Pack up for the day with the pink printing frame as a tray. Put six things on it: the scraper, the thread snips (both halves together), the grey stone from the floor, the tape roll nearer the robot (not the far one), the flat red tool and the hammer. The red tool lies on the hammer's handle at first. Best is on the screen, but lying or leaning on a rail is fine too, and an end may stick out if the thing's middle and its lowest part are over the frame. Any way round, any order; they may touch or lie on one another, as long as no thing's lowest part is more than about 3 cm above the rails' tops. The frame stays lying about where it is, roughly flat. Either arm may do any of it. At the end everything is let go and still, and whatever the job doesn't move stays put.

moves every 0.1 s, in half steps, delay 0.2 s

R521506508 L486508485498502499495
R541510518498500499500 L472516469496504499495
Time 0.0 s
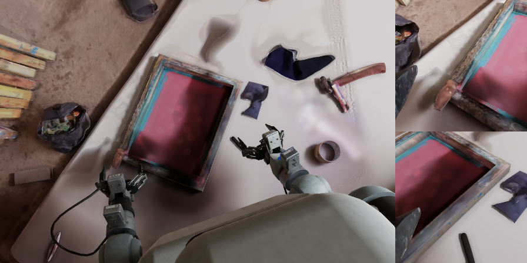C578 R544751307463562569589504545102e616669184 L442743280482555581598502520102e466669133

R561516526497500497491 L457526454494506500489
R564516529497500495491 L454528449492506500492e455466483
R568516530497500495488 L451530446489506501488e453464484
R566516530497500497493 L453530447489508501492
R568516530497500497491 L452528449488510499488
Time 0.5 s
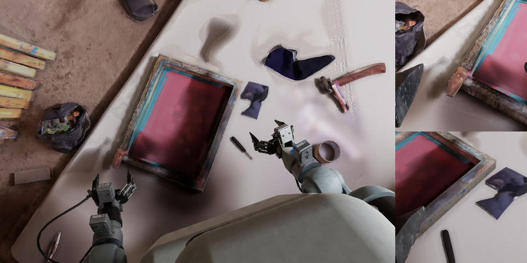C578 R556754312463564567589504545093e620669187 L433748270487559579599501515089e459664130

R566518530497500497494 L451528448488510499492
R568518530495500494491 L449528448487510500488
R568518530495498494494e530496534 L451530446487510500492
R566514532495498494491 L451528448487510500488
R568516530495500494494 L451528446487510500491
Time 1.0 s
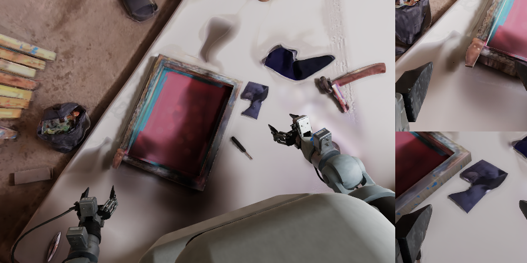C578 R572758319464568565589503545080e626668193 L422754258495567574600501506073e448656128

R566516530495500496491 L451528446485510500488
R566518530495500496494 L451530446485510500492
R568516530495500494491 L451528448485512502488
R568516530495500494494 L449528448485512502492
R568516530495500496491 L451526448487510502488
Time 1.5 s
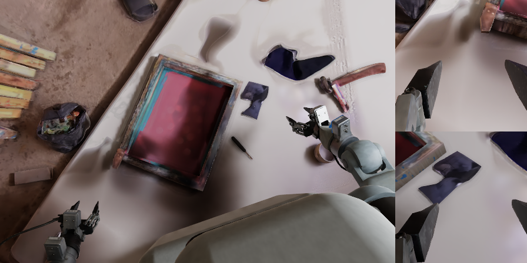C578 R588762326466572561589502546069e633667202 L411761246502575566600501496057e438651129

R566518530495500496494 L451528446487510502492
R568518530493500496492 L453528447485512500493
R566516530493500496495 L449528448487512502500
R568514532495500494500 L449526448487510502500
R567518528495500494500 L452528444487510502500
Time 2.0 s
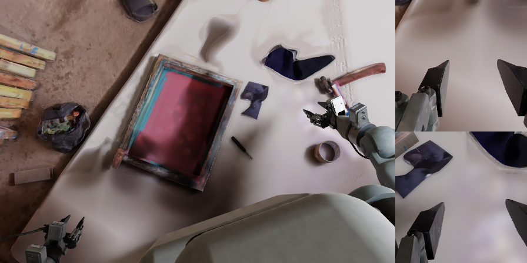C578 R604766333468576557588502547058e637667211 L400767234508582557599501485045e428646132

R567518528495500496500 L451526448487510502500
R568516530495502496500 L451528446487510502500
R568516530495502496500 L452528449489510503500
R564516529497500497500 L452528449489508503500
R566518530497500497500 L452528449491506502500
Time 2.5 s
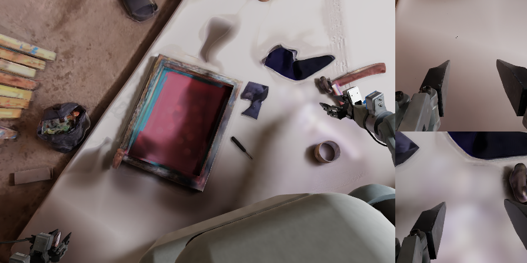C578 R620770340471579553588501547058e641666221 L389773221511588547597500476044e421644136

R567520528495500496500 L452526451491508502500
R565518527 L462522460493506502500
R555514524497500497500 L474512476
R544512515 L486508483498500501500
R533508514 L491506489
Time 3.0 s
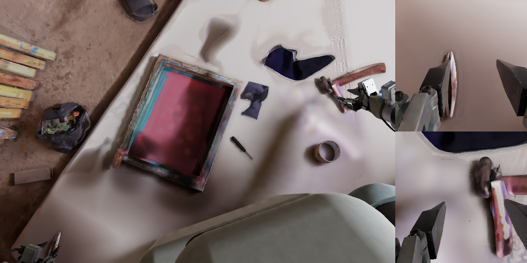C578 R635774346472582551588501547058e643666231 L379779212512590541596500471044e416644140

R530508511 L492504493498502499500
R522506511499500498500 L493504494
R516504509 L493502496
R511504505 L494504492
R512504503 L492504491498502501500
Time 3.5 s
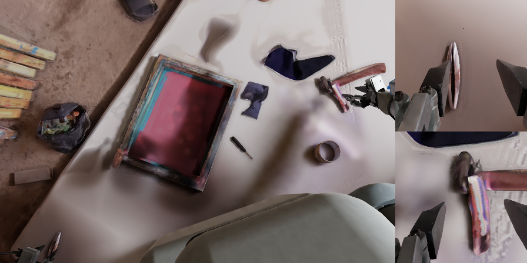C578 R641776349473582550588500547057e643667236 L378780209512591540596500471044e415645141

R512504503 L492504491
R511502505 L492504493
R511502505 L490506491
R511502505 L493504494
R511502505
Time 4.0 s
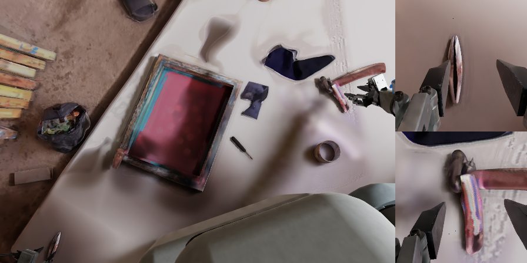C578 R644777350473582550588500547057e643667238 L376781207512591539595500470044e415645141

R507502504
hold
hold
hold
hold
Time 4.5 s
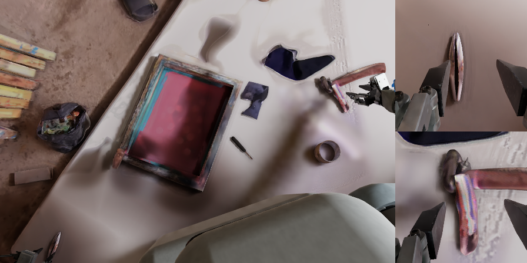C578 R645777351474582550588500547057e642668240 L375781207512591539595500470044e414646142

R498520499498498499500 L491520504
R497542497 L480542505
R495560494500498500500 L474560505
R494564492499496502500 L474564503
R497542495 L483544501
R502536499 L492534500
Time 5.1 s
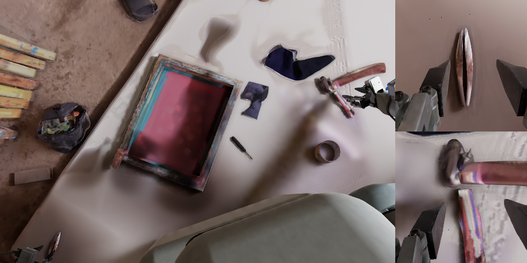C578 R644787350472583549587500550057e639672244 L371791208512591539595500469044e413653147

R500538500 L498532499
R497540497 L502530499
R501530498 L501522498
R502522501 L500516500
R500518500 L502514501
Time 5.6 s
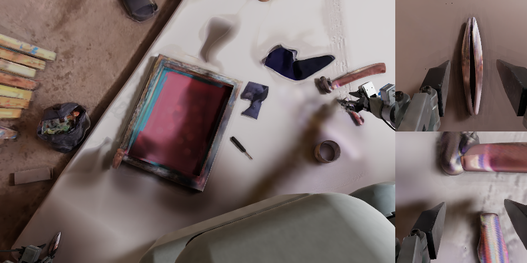C578 R644795350472583549587500550057e634677249 L370798208512591539595500469044e413661152

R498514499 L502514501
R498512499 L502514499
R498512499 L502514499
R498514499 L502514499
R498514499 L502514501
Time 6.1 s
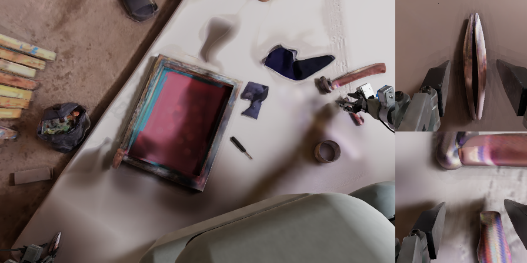C578 R644798350472583549587500550057e632679252 L370801208512591539595500469044e414664153

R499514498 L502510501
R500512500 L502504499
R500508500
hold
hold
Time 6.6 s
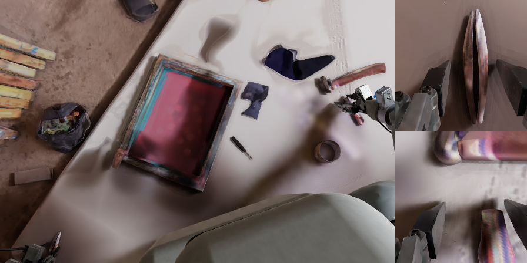C578 R644801350472583549587500550057e630680254 L370803208512591539595500470044e414665155

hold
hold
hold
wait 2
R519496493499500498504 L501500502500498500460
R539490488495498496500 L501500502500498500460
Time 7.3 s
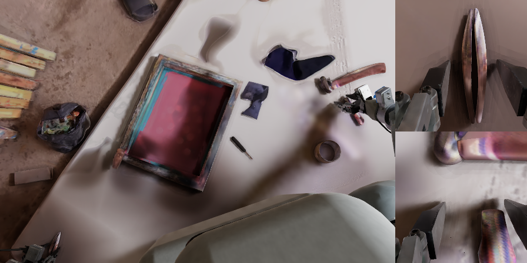C578 R644801350472583549587500550057e631680254 L370803208512591539595500470044e414666154

R551496467493498496500 L500500500500500500467
R546502455495500496500 L498500499500500500483
R530510453495500496500 L498500499500500500483
R523506465 L498500501500500500483
R513500485
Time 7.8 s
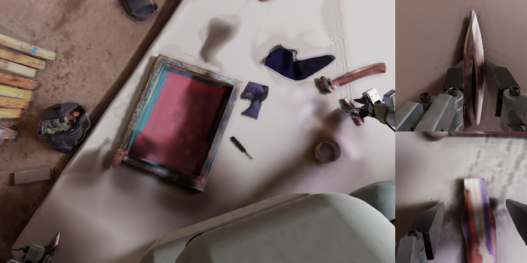C578 R653802342473586544586500551061e632678254 L370803208512591539595500470018e414665154

R512500489499500498500
R511500491 L506482508
R509500490 L512462516
R509500492 L519442522
R509500492 L520438525
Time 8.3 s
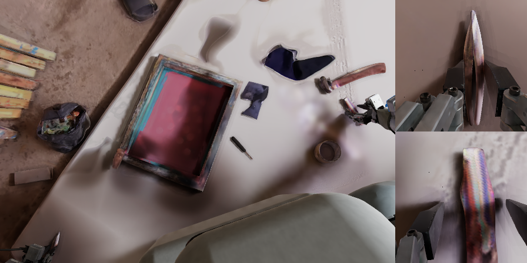C578 R655802339474586543586500551061e634678252 L371800209512591539596500471018e414662152

R507498496 L519450520
R506500493 L516458517
R506498495 L514462515
R507500496 L511466514
R505498497 L509474511
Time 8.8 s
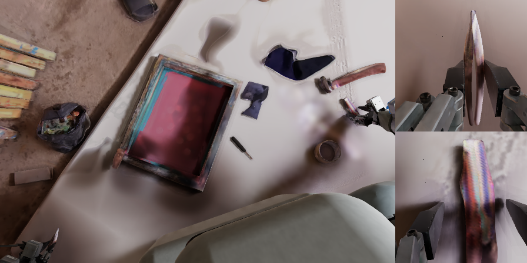C578 R656802337474586543586500551061e634678251 L375788214512591539596500471018e413653146

R505498497 L506480508
R504498499 L504486507
R504498501 L503488505
R504498501 L503486505
L503486505
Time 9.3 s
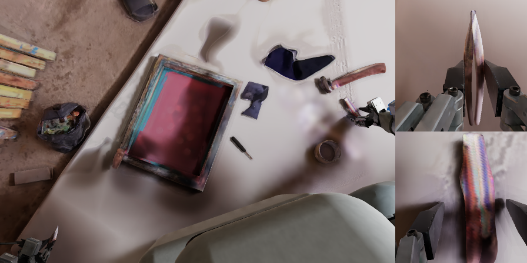C578 R656802336474586543586500551061e634677251 L377783216512591539595500470018e413648144

L502484507
L503486505
L501492504
hold
hold
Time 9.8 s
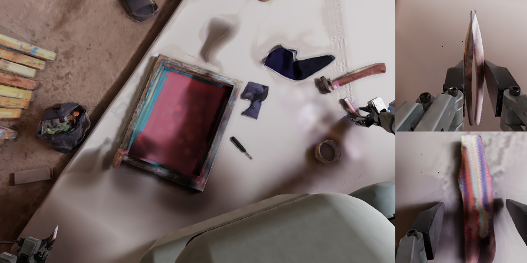C578 R656802337474586544586500551061e634677251 L378781217512591539595500470018e413647144

hold
R500500500498500499460 L513500518
R500500500498500499460 L529500536
R498500501500500500460 L545500553
R496502499500500500469 L550500556
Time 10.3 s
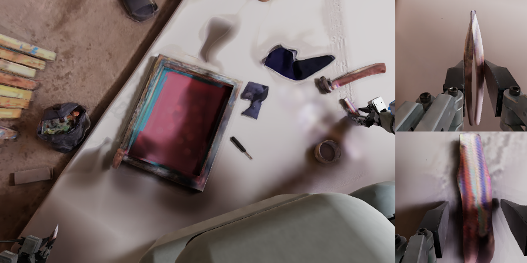C578 R657802337475587543586500551031e634677251 L380781219512592538596500471018e413647144

R498502499500500500472 L552502559
R498500499500500500472 L552502559500504500490
R498500499500500500472 L551502561
L553500561
R494476500 L551500561
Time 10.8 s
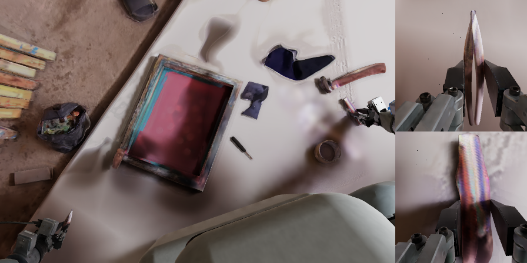C578 R657802337475587543586499551029e635676249 L391781232512592537595500469018e413651145

R487452500 L552502559
R478432504 L549502560502502499490
R469428508 L548500558
R472450504 L532500539
R458466507500502500490 L534500541
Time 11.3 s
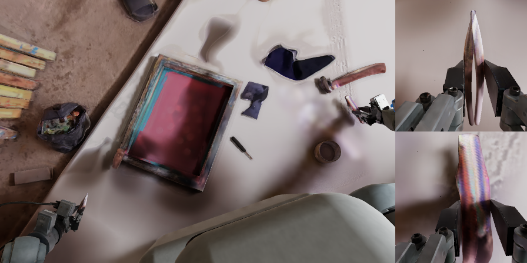C578 R653792336475587543587500550029e640671241 L402782246512592538595500469018e413657149

R442474506500508500490 L540502547500502500490
R422476509501506502490 L551500561
R421484508501506502490 L550500563
R422490511502508501490 L550502563502504499490
R420492510502510501490 L549500560
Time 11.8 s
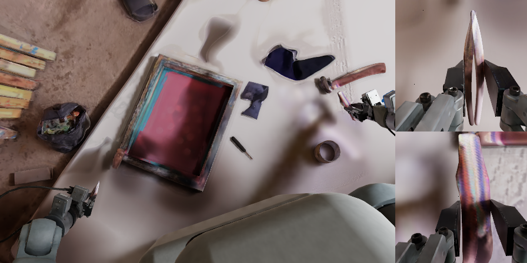C578 R640786338478587544589500545029e642668232 L412783257512592537595500468018e414664154

R420492510501510502490 L547500560
R422492511501512502490 L551500561
R423494513502514501490 L550500563e501532538
R419492514502512501490 L551500561e498530541
R419492514502512501490e476526491 L550502558
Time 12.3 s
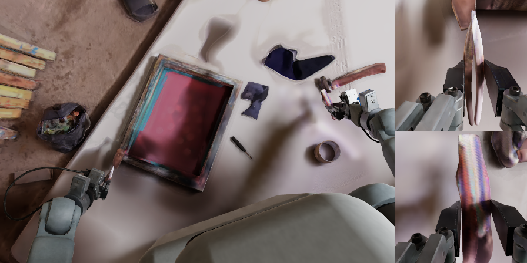C578 R623786339484587546594500534029e637674226 L424784271513592538594500467018e416674161

R419492514501514502490e476526495 L552502559502502499490
R418494511501514502490 L549502560
R418494511502516501490 L545502559
R419494512502516501490 L547502560e456498571
R419492514503514503490e469528508 L548502558e431478586
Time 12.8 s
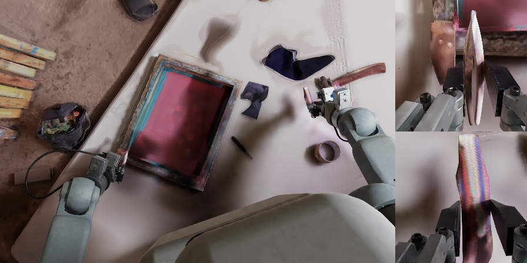C578 R605786340491587548598499520029e628683224 L435784284514591538594500466018e416681173

R421492514503516503490e477522514 L541504554499506504490
R424494511500514500490 L548504556
R416496509500514500490 L544502557
R421494514502516501490 L544502557
R419494512501514502490e461526520 L546510555
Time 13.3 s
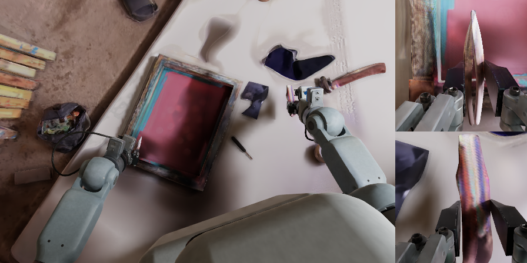C578 R586786342499587549600499505029e617692224 L447785298514591538594500466018e409681191

R423494513501514502490e473520528 L546516555
R425494514502512499490 L535534544
R420496510502512501490 L523548534
R422498509501512502490e455522526 L508550515e507506542
R428498510502512501490e467516534 L503542505e496494534
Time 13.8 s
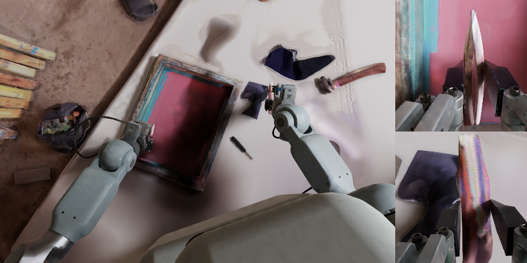C578 R567786344505587549600499492029e603700228 L457791310514591538594500465018e410684205

R428498512501510498490 L493528502
R422498509500510500490 L498518501
R424498509499510502490e460514536 L501512502
R426498510500508500490e473508544 L503510505e492490521
R430498513 L501512502e489488524
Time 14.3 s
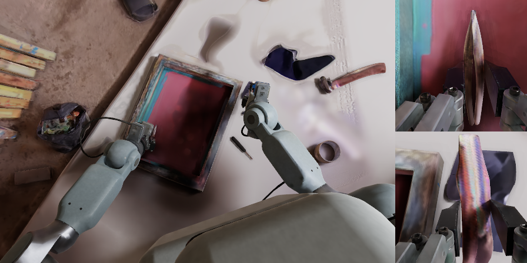C578 R549786346509587548598500480029e590704234 L457798310514592538594500466018e410684211

R422500509 L494510505
R429500508e473504542 L496512501
R429498508e479502550 L499512504
R430498511 L503506503e495492517
R427500508 L503502503e490486520
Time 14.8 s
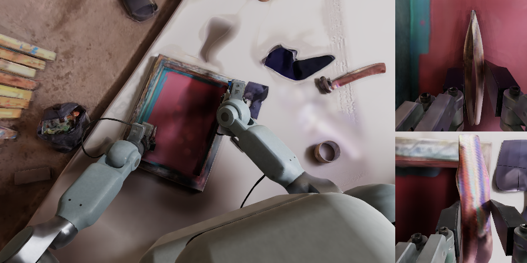C578 R531785348511587549598499479029e581706243 L457801310514592538594500466018e409683214

R429500508e466498546 L496498505
R430500511e472494554 L497498503
R432498513
R426498510
R429504506e457490546 Le491486518
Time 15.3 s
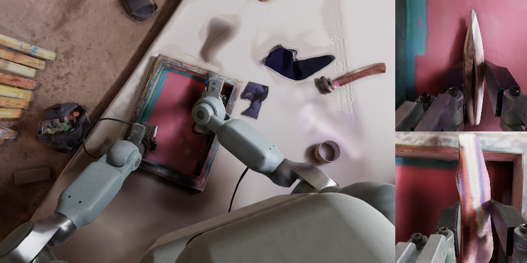C578 R513785349511587549598500479029e572706254 L457801310514592538594500465018e408681216

R433508510e462486553 Le488484519
R447524512
R456536508
R479534502e484488535 L503502497
R495532503e501488538 L503502497
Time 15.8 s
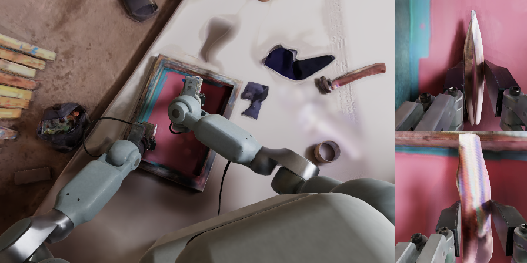C578 R496789351510587549598500479029e562703263 L457801311514591538594500465018e407680218

R506528508 Le490486520
R505528504 Le489484522
R504520501 L495500503
R501512502e507492525
R501512502e512490531
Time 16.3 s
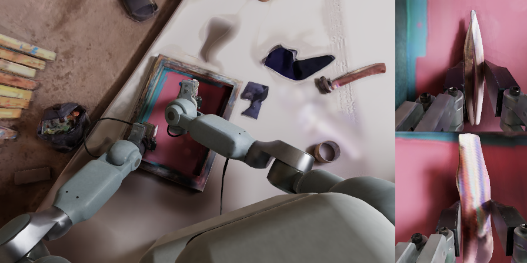C578 R495796351511587548598499479029e560702268 L457801310514591538594500465018e406678220

R506510508
R505512506 Le493486517
R503512503 Le492486519
R501512502e503492520 L496498501
R501512502e503490524
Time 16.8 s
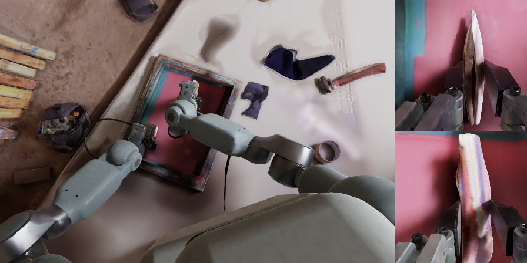C578 R495799351511587549598499479029e560700272 L457801310514591538594500465018e406677222

R504504507
R505500504
hold
hold
hold
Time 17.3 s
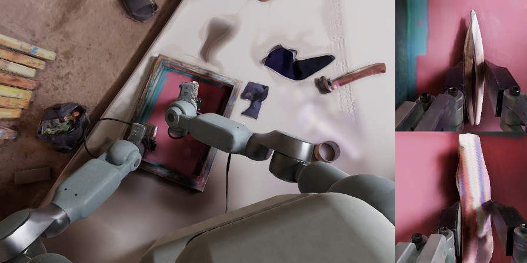C578 R495801351511587549598499480029e560699274 L457801310514592538594500465018e405677222

hold
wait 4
R500502500500502500522 L500500500500500500517
R500502500500502500522 L500500500500500500517
R498500499500500500520 L500500500500500500514
R499500502500500500506 L500502500500500500505
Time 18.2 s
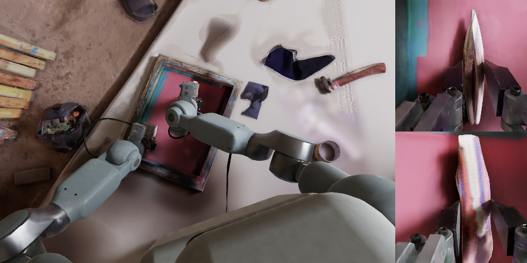C578 R496801351511587549598499479044e560699274 L457801310514591538594500465029e405676223

hold
hold
hold
R498474499 L502476501
R500448500 L502450501
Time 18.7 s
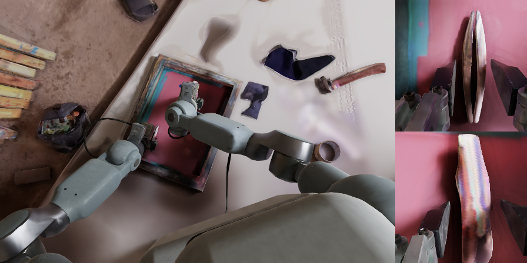C578 R496801351511587549598499479050e561699274 L457801310514591538594500465034e404675222

R507430496 L489428501502498501500
R518428489 L482422497502496499500
R537446480501500502507e572500502 L464442487501486498500
R547462474501500502507e579498500 L449460483501478496500e470464468
R559480469500498500509 L441482474501476496500e474466467
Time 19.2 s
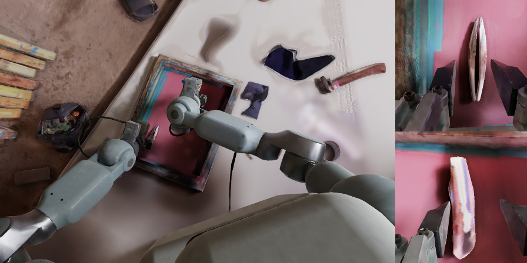C578 R500786350511587549598499478051e571700274 L452787309512591539596500470034e399670217

R558488465499498502506 L435492473502478499500
R563494464499498502508 L437496473502476499500
R564494467499500502506 L434500470501472498500
R562494466500500500508 L433500472501470498500
R562494466500500500506 L433500472501468498500
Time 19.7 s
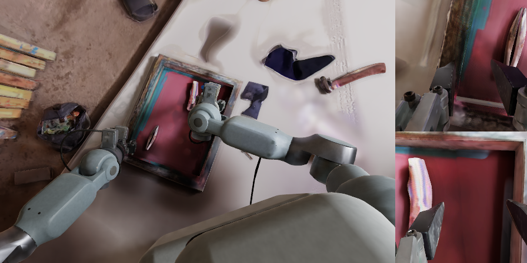C578 R517783342511587549598500479063e589698270 L436784303505590542600498493034e394663208

R564496467500500500508 L436502471503464497500
R565496469499500502506e562490460 L435502473503464497500
R564496467499498502508e562486458 L436502469501464498500
R564496465500498500506 L433500474502462499500
R564496467500496500508 L435500473505462497500
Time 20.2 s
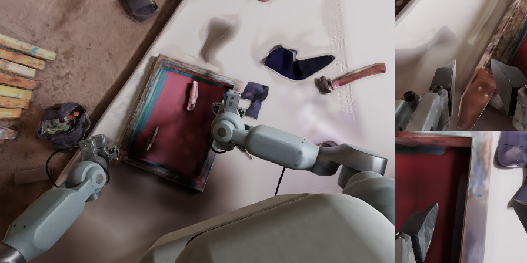C578 R533782335511587549598500479074e606695264 L419784296493590544597495525034e392660200

R561496468500492500506 L435502473502462499500e503502468
R566496467500490500508 L435504473502462499500e506504471
R564496467500490500506 L438502476504462499500
R564496467500490500508 L435502473502462501500
R564496467502490501506e565450471 L434502475502462499500
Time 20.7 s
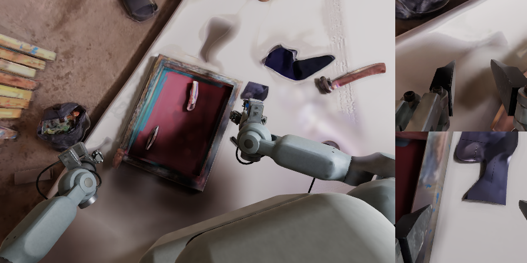C578 R550781328508586550599499486085e623686257 L403784291480588543582492556034e392660194

R566496467502488501508e562444472 L433502478504462499500
R567496463500488500506 L432504476504462501500
R566494467500486500508 L433506478504462501500
R564496467500486500506 L435506479504462501500
R568496468501486498506 L435506479504462501514e514522489
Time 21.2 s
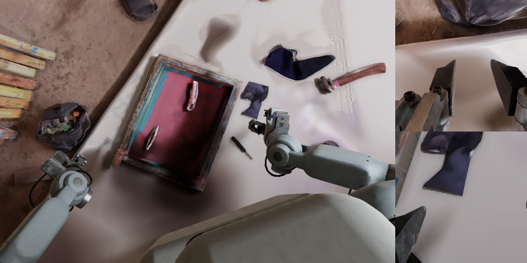C578 R566780321501586552600500497096e638671253 L387785285467587536559489580034e393661191

R566496465501486498500 L433508480504462501514e515524490
R566496465500486500500 L431510480504462501521
R567498463500486500500 L427508479504462501514
R569500464501486498500 L429508479502464501520
R568500461501484498500 L428508481501464502514
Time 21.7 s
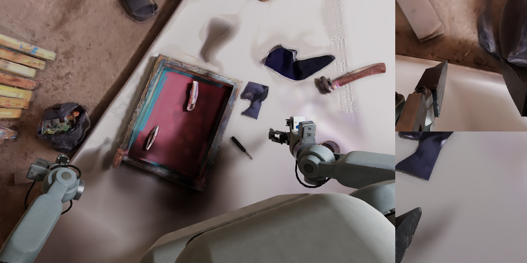C578 R582779314495585553600501509101e648653254 L370786281456586526529486595056e396665191

R571500463499484498500 L427508487503466503517
R573500463499486498500 L426508489503468503511
R571500464501488498500 L423508484503470503507
R571500463501488498500 L425508486503472503500e519528514
R573500463499488498500 L435506487501478502500e517524513
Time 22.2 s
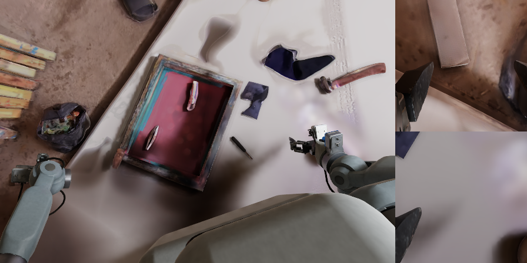C578 R598778307488584553598500521101e653637258 L353789276449585514501484599077e398670194

R573500463499488498500 L451508488500482500500
R571500464501488498500 L467504490500490500500
R566502467499490498500 L482500497
R549502475499494498500 L492502500502498501500
R539500482500496500500 L491502502
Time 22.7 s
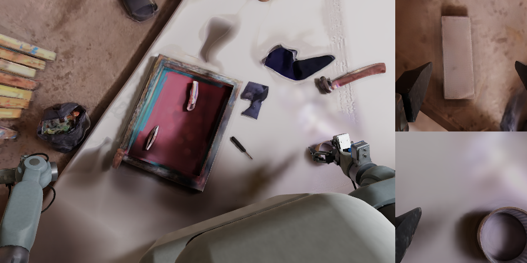C578 R614777299483584552595500531101e653628262 L342790274446584508489484598077e401673197

R532500482 L492502500500496500500
R536500483499496498500 L494500500
R520500489
R513500491 L494502500
R510500493 L492502500500498500500
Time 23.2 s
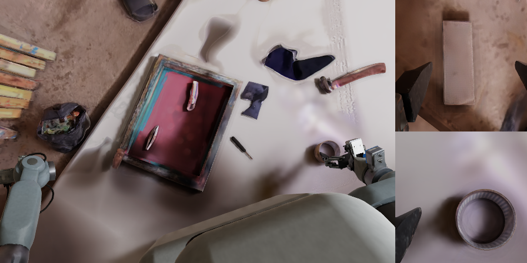C578 R621777296482584551594500534101e653625263 L340790274446584507487483598077e401674198

R515500492 L487502500502496501500
R515500492 L489502501
R515500492500498500500 L492500500
R515500492
R517500492
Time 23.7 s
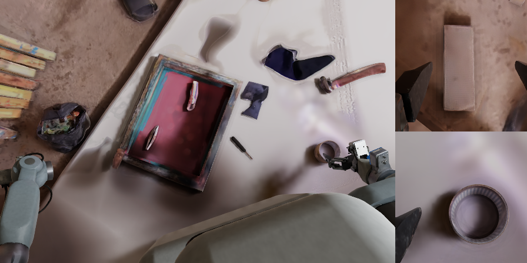C578 R623777295481584551594500534101e653625263 L338791273445584506485483597077e401674199

R515498492
R509500492
R506500495
R501500496
R501500496
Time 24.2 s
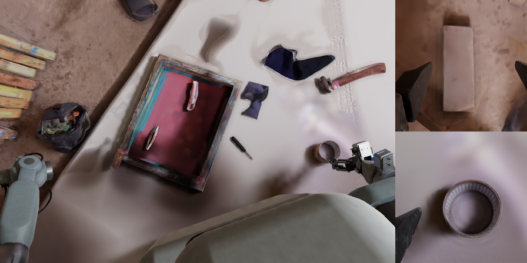C578 R626776294481584551594500535101e653624263 L338791273445584506485483597077e401674199

R501500496
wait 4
R498522508 L498522499
R494546513 L494546498498500499500
R492562521 L493564494494500498500
R495566524 L488568492494498500500
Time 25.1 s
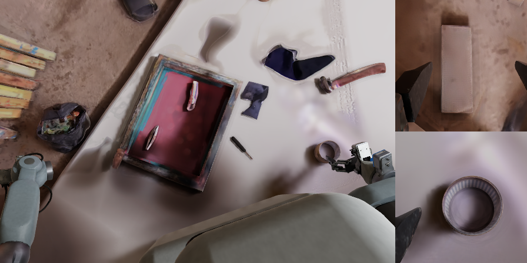C578 R625781294481584550594500535101e653628261 L337795274446584507485483597077e403676202

R499556518 L488564492
R502540513 L491558489496498501500
R504526509 L491542489
R502518507 L492532491
R501512504 L495528494
